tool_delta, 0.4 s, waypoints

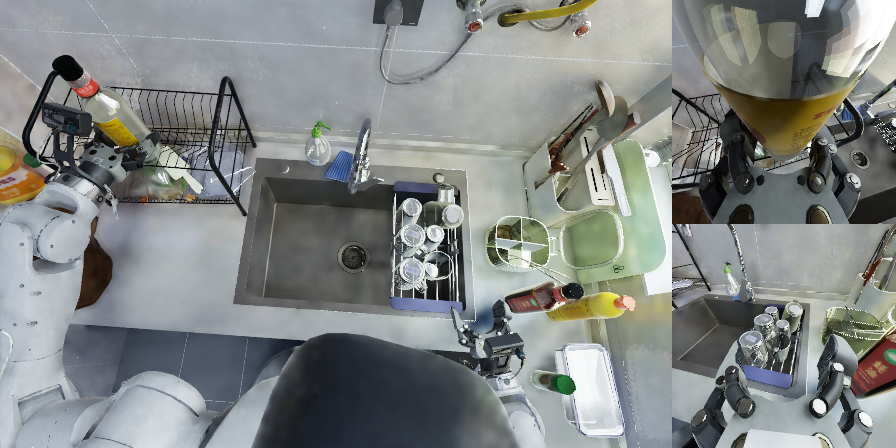R 319 788 73, -15 3 99, 99 0 15, 104. L -391 572 386, 29 23 93, 96 0 -30, 71. Camera 931, 0 95 32, 100 0 0

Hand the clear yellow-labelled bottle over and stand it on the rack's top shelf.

R455577457473494502501 L478400555534500492461
